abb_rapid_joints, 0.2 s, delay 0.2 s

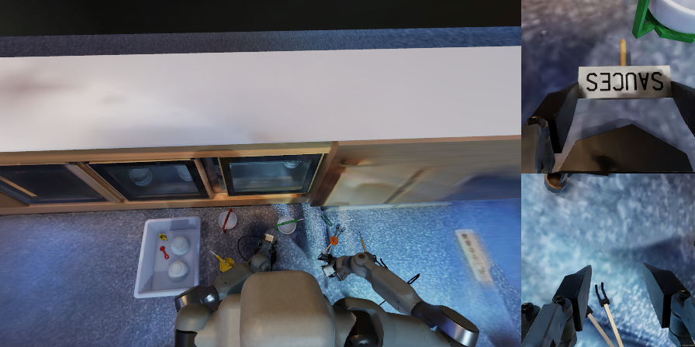R joints -86 20 7 105 -34 13 -30, 262 -295 139, 22 37 -90, 79 47 39, 42. L joints 50 -73 35 -78 -49 18 -37, 424 -40 49, 61 -22 -76, -33 -94 0, 71. Camera 37 43 1508, 50 -3 -87, -5 -100 1
T_ROB_R: MoveAbsJ [-85.7,19.8,6.7,104.9,-33.8,13.3,-30.4], vmax, fine, tool0;
T_ROB_R: g_MoveTo 42.4;
T_ROB_L: MoveAbsJ [50.1,-72.6,35.0,-77.5,-49.0,18.2,-37.3], vmax, fine, tool0;
T_ROB_L: g_MoveTo 70.6;

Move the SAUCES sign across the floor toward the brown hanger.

T_ROB_R: MoveAbsJ [-73.1,23.9,4.2,95.6,-57.0,27.4,-24.6], vmax, fine, tool0;
T_ROB_R: g_MoveTo 43.1;
T_ROB_L: MoveAbsJ [47.4,-73.4,44.4,-78.6,-43.3,22.1,-29.3], vmax, fine, tool0;
T_ROB_L: g_MoveTo 30.2;
